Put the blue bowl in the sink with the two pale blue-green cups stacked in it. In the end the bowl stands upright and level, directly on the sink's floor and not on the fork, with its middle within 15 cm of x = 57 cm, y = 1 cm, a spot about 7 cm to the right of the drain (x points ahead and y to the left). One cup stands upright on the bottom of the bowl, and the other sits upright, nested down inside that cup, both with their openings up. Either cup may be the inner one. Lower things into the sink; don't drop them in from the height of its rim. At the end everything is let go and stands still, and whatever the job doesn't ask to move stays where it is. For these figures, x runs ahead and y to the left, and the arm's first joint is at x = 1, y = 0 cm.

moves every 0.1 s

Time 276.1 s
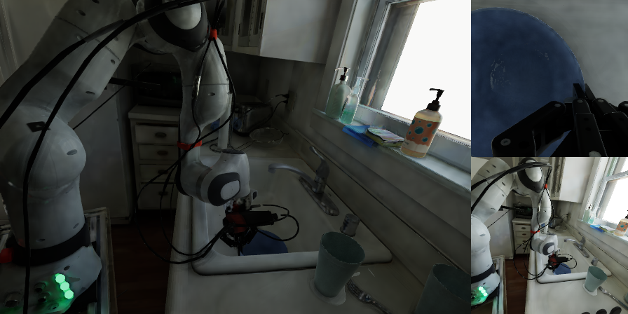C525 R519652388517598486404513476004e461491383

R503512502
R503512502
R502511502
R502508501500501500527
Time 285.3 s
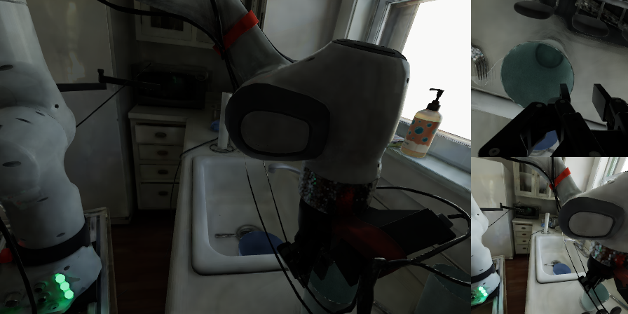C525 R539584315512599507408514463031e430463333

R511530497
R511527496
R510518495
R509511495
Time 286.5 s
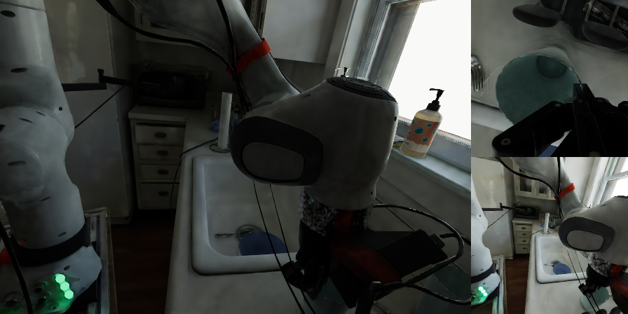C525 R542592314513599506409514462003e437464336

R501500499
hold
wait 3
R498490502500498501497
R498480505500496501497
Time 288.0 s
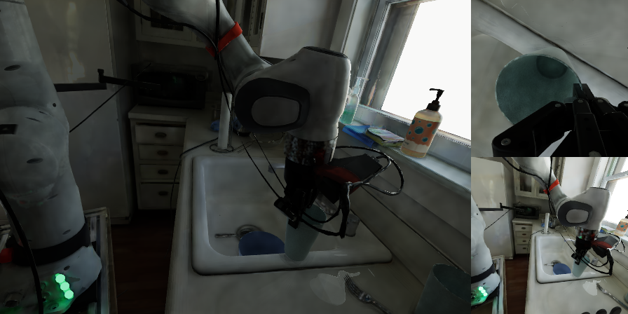C525 R541584349511599508422513438003e430463337

R478515576498485500497
R480530570498485499497
R485550557498485499497
R489565549499486499497
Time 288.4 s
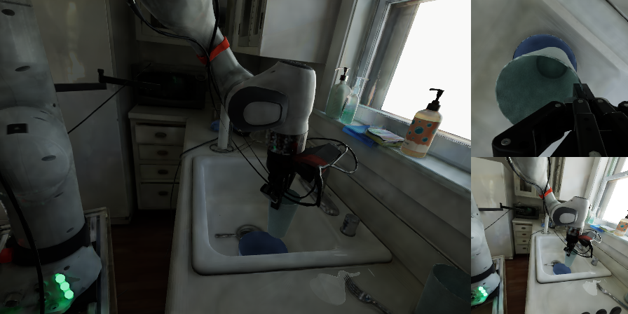C525 R535593374509599509435512425003e434464344

R493567538499487499497
R497563530498488499497
R499547522498490499497
R501533518499492499497
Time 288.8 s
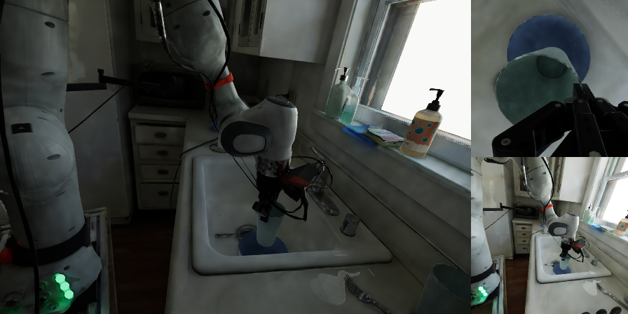C525 R532612383507599508445510417003e445468355

R504515512500495499497
R504504508
R504497505
R502495504
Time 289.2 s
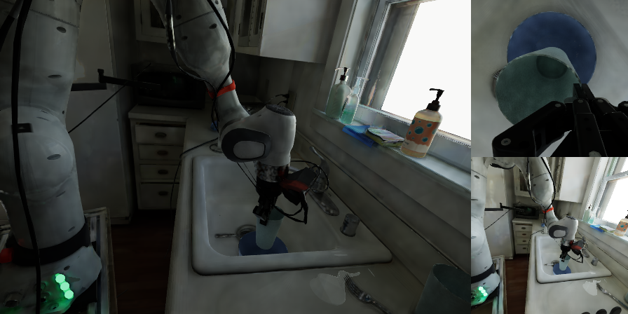C525 R533615385507599507447510416003e448471359

R501495503
R500496503
R500496503
R500496502
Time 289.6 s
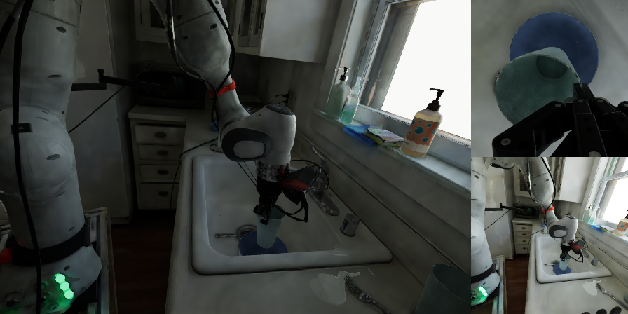C525 R534615386508599508448511415003e448471359

R499496501
R499497500
R498497500
R498498499
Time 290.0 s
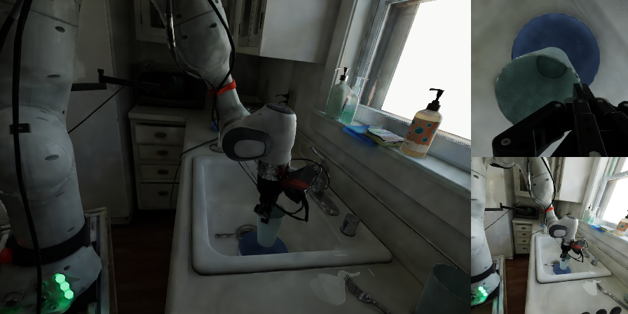C525 R534614386508599508448511416003e448470358

R498499499
R497500499
R497500499
R497501499
R497500499
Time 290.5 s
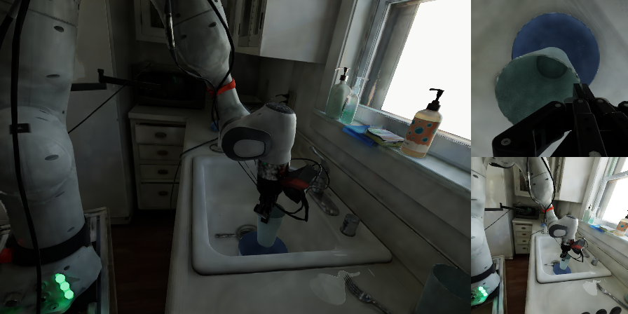C525 R534614386508599508448511416003e448470358

hold
hold
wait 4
R501511500
R502521500
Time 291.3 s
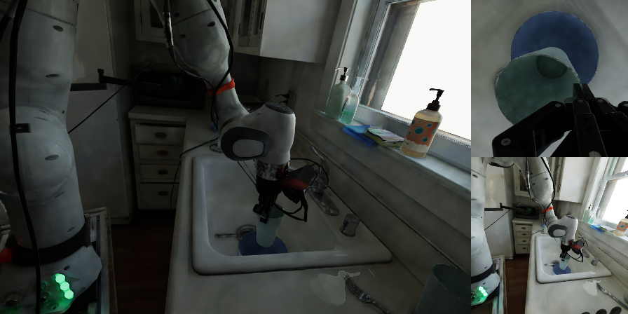C525 R533614386508599509448512416003e448470358

R504536500
R508550500
R510556499
R512556500
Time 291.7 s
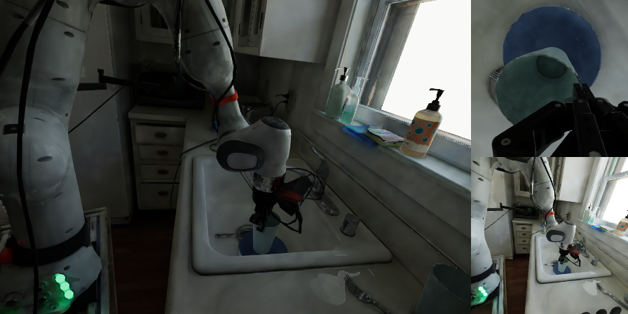C525 R532624385508599509448512416003e453474361

R512547501
R512537501
R510529501e527520503
R509525501e523517499
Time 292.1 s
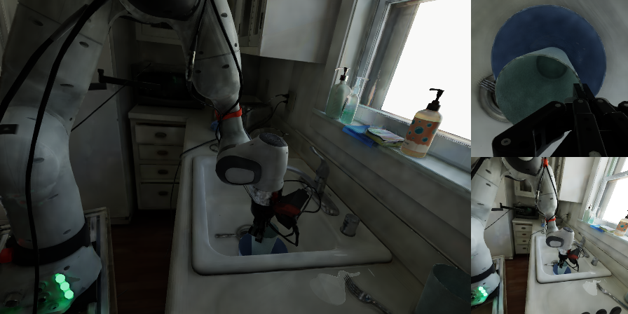C525 R532634385507599509448511415003e461479363

R508518501
R508514500
R508511502
R507509503
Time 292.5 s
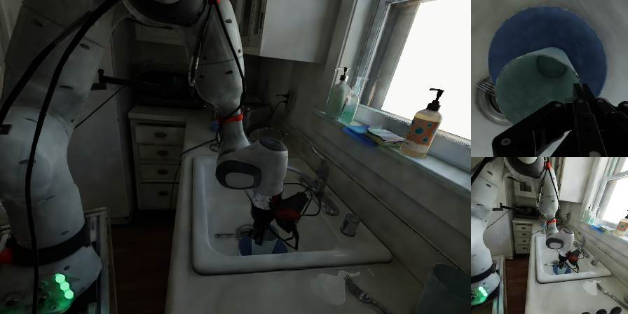C525 R533635385507599509448512415003e463480362

R507509503
R507509502
R506509501499502500528
R504508501500502500528
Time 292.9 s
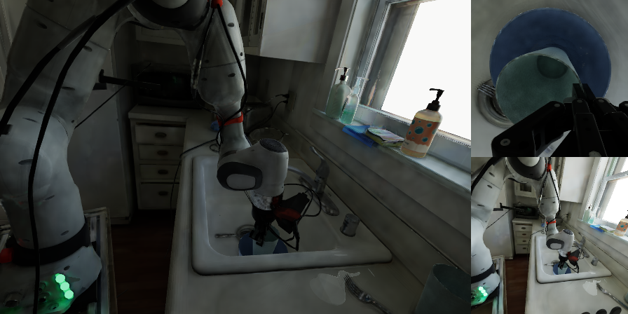C525 R534637385508599509448511415009e464482363

R503505500500501500526e506504496
R501502500500500500516
R500499499500500500507
R499498499
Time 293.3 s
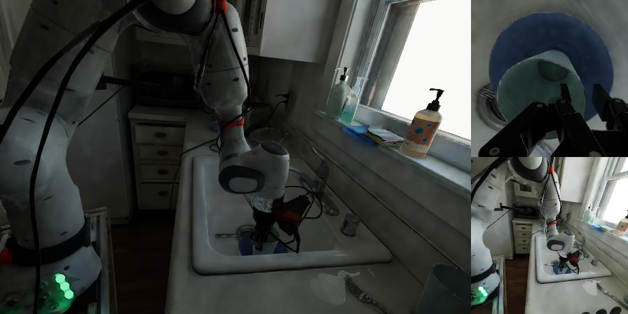C525 R535638385508599508447511416031e466483362

R498498501
R498498501
R498498500
R498498499
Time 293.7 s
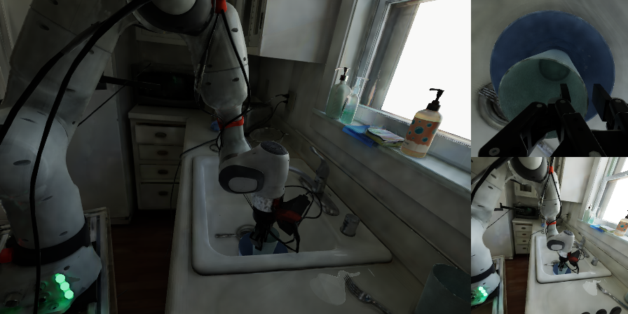C525 R535638386508599508447511416031e466483362

R499498499
R498498499
R498498499
R498498499
R498498499
R498498499
R498498499
R499498499
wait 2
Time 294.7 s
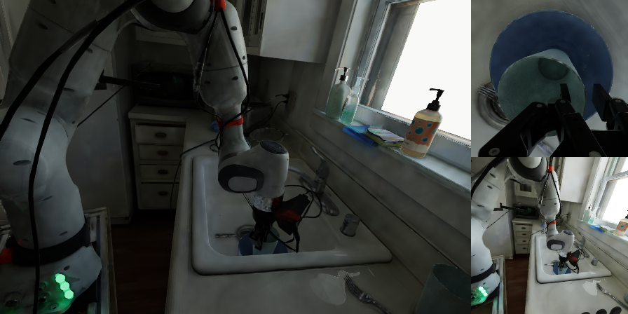C525 R534638385508599509447512416031e465482362

hold
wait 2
R499490499500502500500
R499480498500503500500
R504463491500506500500
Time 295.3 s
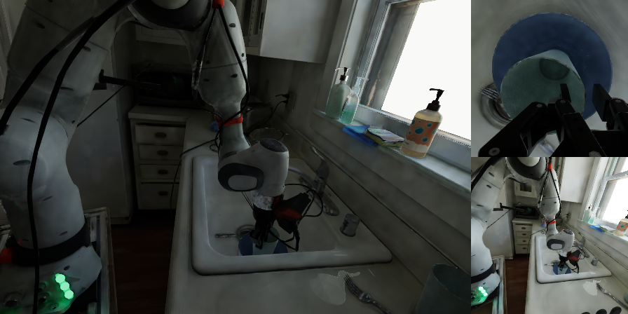C525 R535635385509599509446512417031e464481361

R509449484500508501500
R522443472501510502500
R534441462501511502500
R544444455501512502500
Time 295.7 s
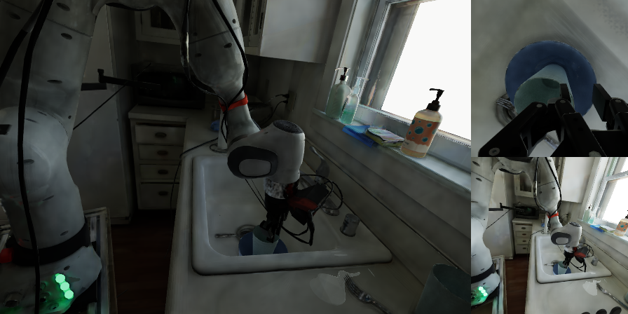C525 R542620376511599508438513423031e456474356

R551448453501513502500
R554451453501513502500
R556453454501512502500
R557453456501512502500
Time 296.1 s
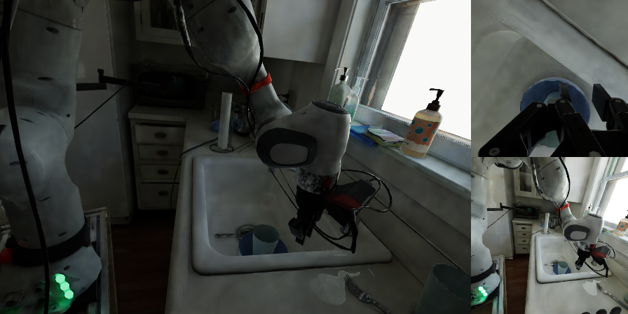C525 R557604360512599508428514432031e454472350

R558453457500512502500
R559453457500512502500
R561455457500512502500e526514491
R564461455500512502500e534521492
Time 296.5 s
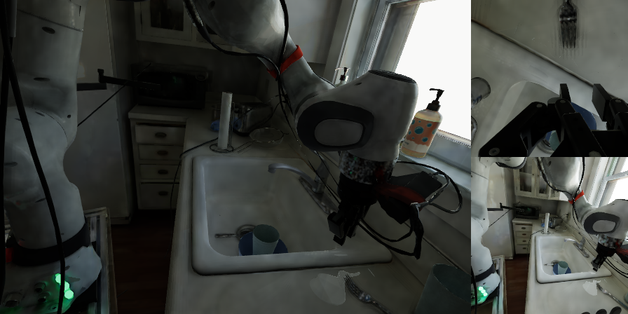C525 R571587345514599507419515443031e456472346

R567467453500512503500
R570477453501512503500
R573485453501512503500
R570496459501510503500
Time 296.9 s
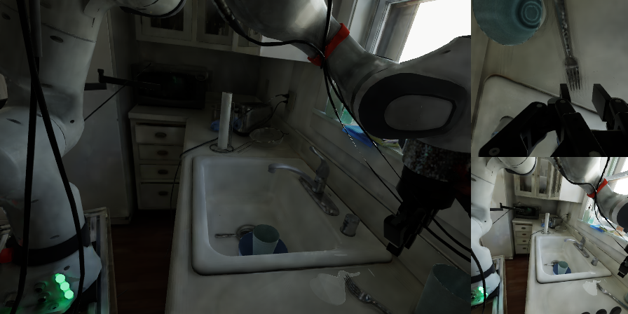C525 R587576327514599505412515454031e464478342

R567504465501509502500
R555510477501506502500
R545513487502504502500
R532512498502502502500
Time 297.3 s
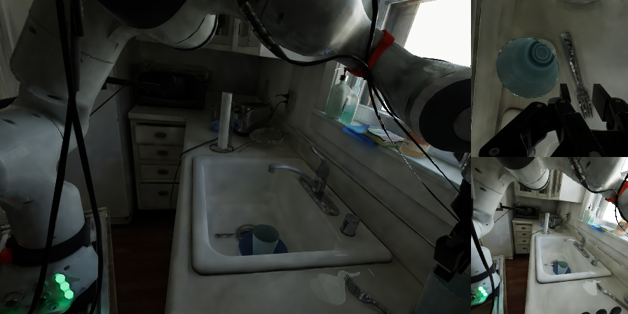C525 R599576315514599504409514462031e475487339

R523510506
R516508510
R512506512
R509506511
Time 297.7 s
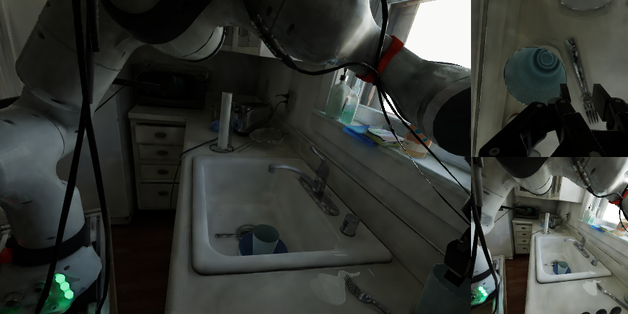C525 R602576315513599504408514463031e478491338

R508507511
R508506508
R507504505
R504501503
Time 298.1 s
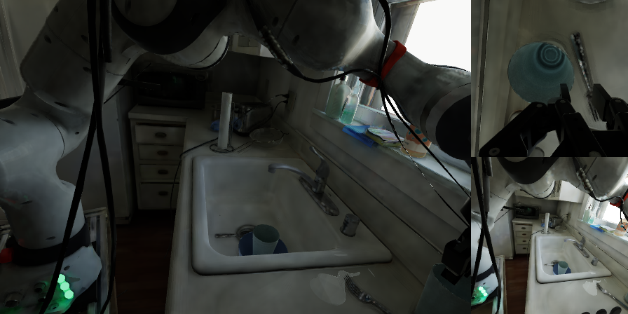C525 R604578317512599506408513463031e480493338

R502499501
R500498500
R498498499
R498499499
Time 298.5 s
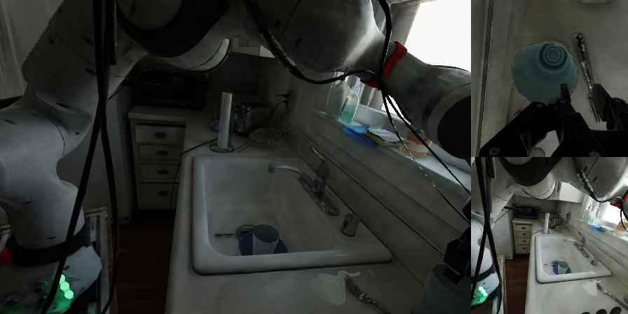C525 R605578317512599505408513462031e480494339

R497500499
R497500500
R498500501
R498500501
R498500501
R498500501
R498500501
R498500501
R498500501
R498499501
R498499501
R499498501
